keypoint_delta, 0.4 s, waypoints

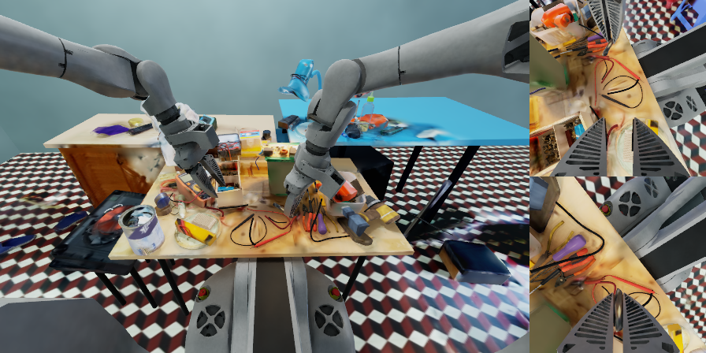R 81 479 480, -19 98 10, -61 -3 -79, 12. L -146 420 521, 36 93 2, -30 14 -94, 44. Base. Camera 596, 0 58 81, 100 -1 0

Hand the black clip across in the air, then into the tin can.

R453502508484499493502500499 L532509501508493488501503481 B500500500
